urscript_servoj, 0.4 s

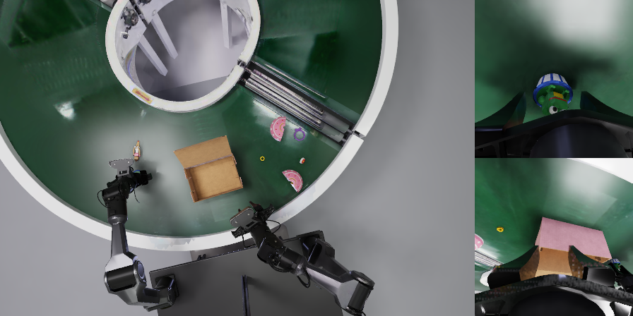R joints 53 79 -55 -17 48 39, 238 -87 146, 46 17 -87, -34 94 0, 41. L joints 2 121 -89 -3 52 7, 459 297 34, 32 3 -95, 8 100 6, 61. Camera 380 -85 1189, 4 -2 -100, -26 -97 1
servoj([0.9245, 1.3712, -0.9676, -0.2950, 0.8371, 0.6863]) # right
rq_move(130) # right
servoj([0.0322, 2.1040, -1.5571, -0.0469, 0.9070, 0.1252]) # left
rq_move(70) # left

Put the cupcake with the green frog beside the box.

rq_move(127) # right
servoj([0.0327, 2.1192, -1.5593, -0.0480, 0.9109, 0.1260]) # left
rq_move(69) # left
